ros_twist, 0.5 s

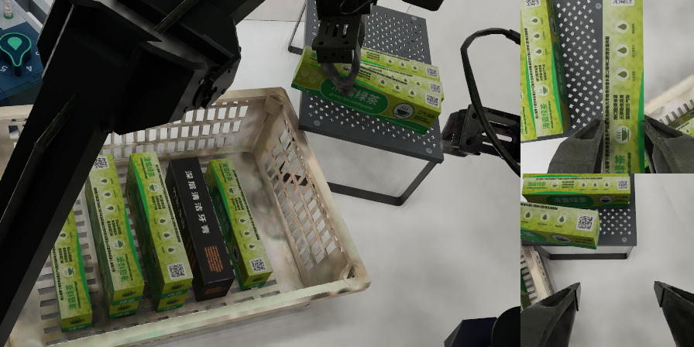R 223 -247 267, 59 -16 -79, -26 -96 0, 69. L 355 -130 237, -19 -40 -90, -92 40 1, 26. Camera -118 201 713, 54 -31 -78, -18 -95 26

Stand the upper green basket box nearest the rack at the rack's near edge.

right_twist: {linear: {x: 0.000, y: 0.000, z: 0.000}, angular: {x: 0.00, y: 0.00, z: 0.00}}
right_gripper: {position: 0.069}
left_twist: {linear: {x: 0.014, y: -0.075, z: -0.061}, angular: {x: 0.00, y: -0.01, z: 0.24}}
left_gripper: {position: 0.000}
